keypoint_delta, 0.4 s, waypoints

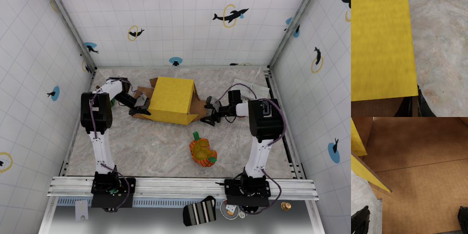R 130 910 547, -84 50 23, 32 10 94, 91. L -169 868 528, 73 65 -21, -27 0 -96, 3. Camera 946, -3 87 50, 100 3 0

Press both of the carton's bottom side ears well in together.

R486484504497505516510488522 L500500500501500504499500496
